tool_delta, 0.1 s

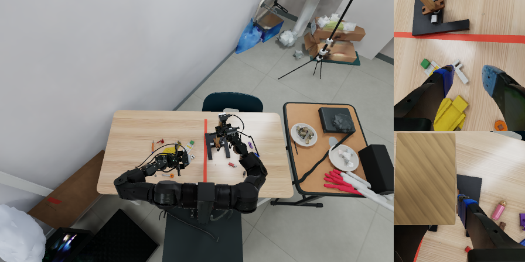R 129 1084 577, -17 77 61, 97 1 25, 18. L -53 1155 415, 64 70 32, 11 32 -94, 30. Camera 1328, 0 89 46, 100 0 0

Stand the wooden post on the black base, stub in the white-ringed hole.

R501504500498501501482 L500500500500500500501
